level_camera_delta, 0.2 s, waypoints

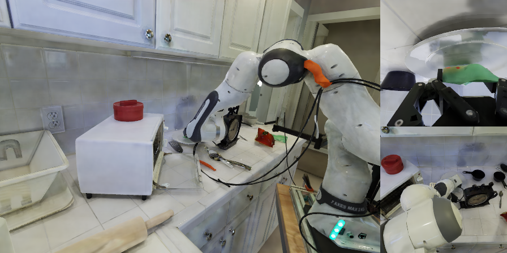R 37 385 1034, -27 68 68, -91 4 -40, 69. Camera 424, 2 30 95, 100 -7 0

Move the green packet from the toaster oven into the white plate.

R496503507499503505461
